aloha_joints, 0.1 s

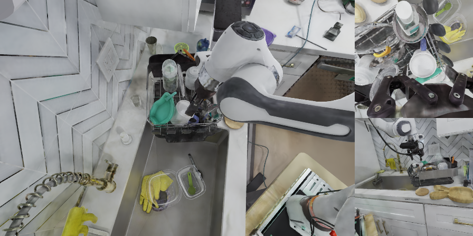R joints 0 -1 12 -111 9 125 -14, 602 157 197, 20 17 -97, -39 92 8, 87. Camera 379 423 765, 35 -29 -89, -65 -76 0
[0.007, -0.014, 0.209, -1.932, 0.150, 2.181, -0.243, 1.00]

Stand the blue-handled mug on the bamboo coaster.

[0.006, 0.002, 0.208, -1.931, 0.173, 2.222, -0.243, 1.00]
